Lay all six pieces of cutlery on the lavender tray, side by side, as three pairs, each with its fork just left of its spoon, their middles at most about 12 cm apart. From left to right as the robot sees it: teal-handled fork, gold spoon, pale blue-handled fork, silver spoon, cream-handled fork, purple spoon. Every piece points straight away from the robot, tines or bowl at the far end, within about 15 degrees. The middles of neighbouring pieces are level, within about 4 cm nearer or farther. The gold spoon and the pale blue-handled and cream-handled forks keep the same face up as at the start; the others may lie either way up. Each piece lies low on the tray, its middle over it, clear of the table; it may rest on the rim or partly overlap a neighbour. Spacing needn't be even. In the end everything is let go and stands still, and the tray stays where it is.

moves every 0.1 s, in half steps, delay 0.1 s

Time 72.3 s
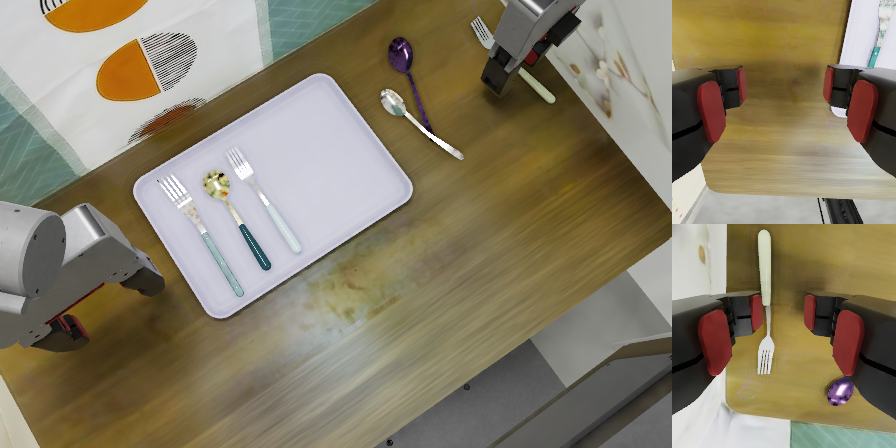C576 R575749379499600501428500431075e588608319 L424731279500600500583500556106e423606212

R518490517500500500486
R516492516
R509502508500500500505e495512504
R503512502500500500482e490516500
R498522499
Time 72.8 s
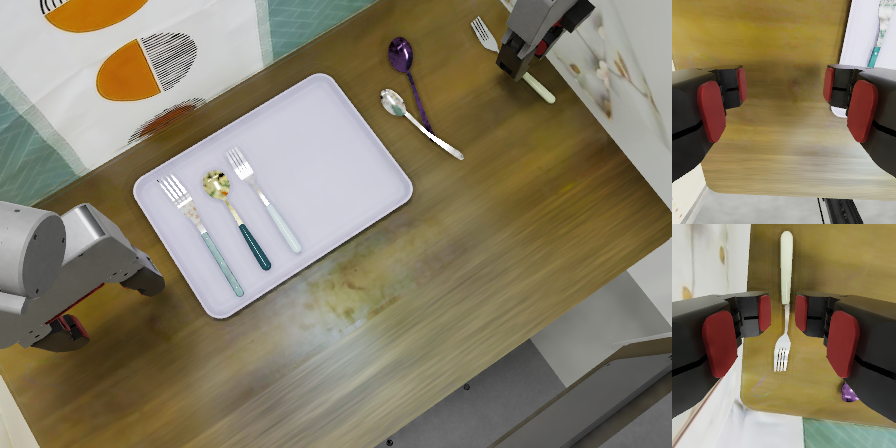C576 R579748383499600501427500431052e589608322 L424731279500600500583500556106e423606212

R498526499500500500484
R500524500501500498485
R500518500500500500517
R500512500498500499492
R500508500
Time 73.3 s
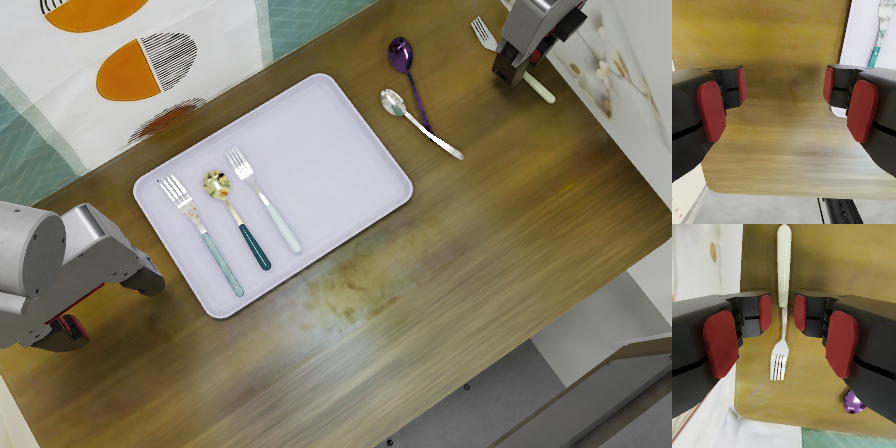C576 R578753383500600501428500431034e587611322 L424731279500600500583500556106e423606212

R500506500500500500510
R502506501500500500490
R500506500500500500506
R501506498
R500506500500500500488
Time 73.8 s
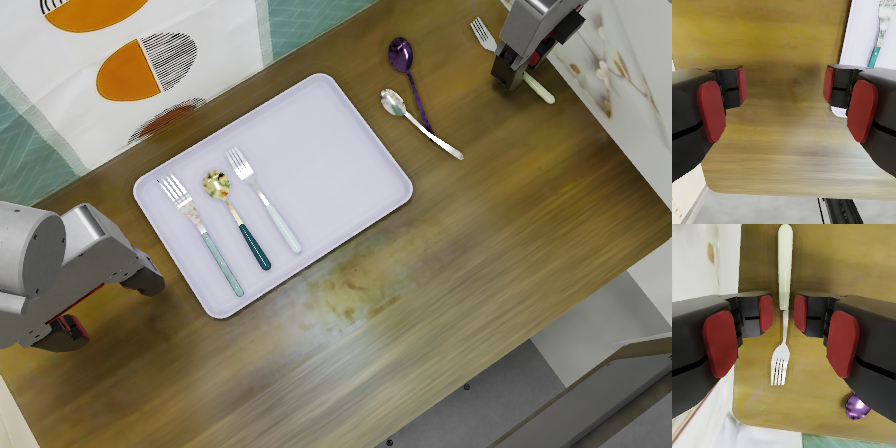C576 R579755383500600500428500431033e587613323 L424731279500600500583500556106e423606212

R500506500500500500495
R500506500
R500506500500500500507
R500504500500500500489
R499504497500500500506
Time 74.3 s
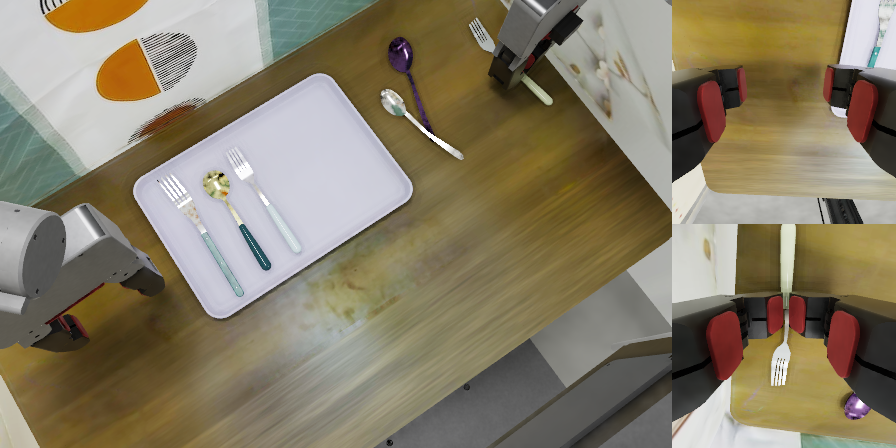C576 R578755383500600501428500431008e587613323 L424731279500600500583500556106e423606212

R501504498
hold
R500502500500500500496
hold
R501502498
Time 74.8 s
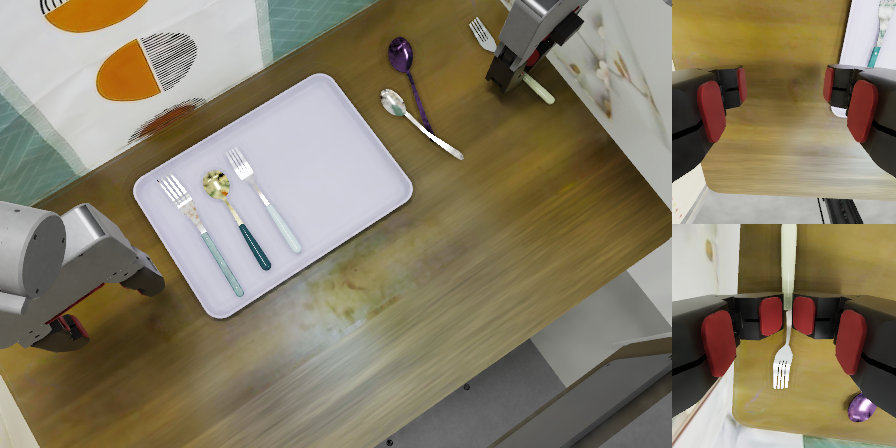C576 R579756383500600501428500431002e587613323 L424731279500600500583500556106e423606212

R500504500
R500490500
R500474500
R500456500
R500448500
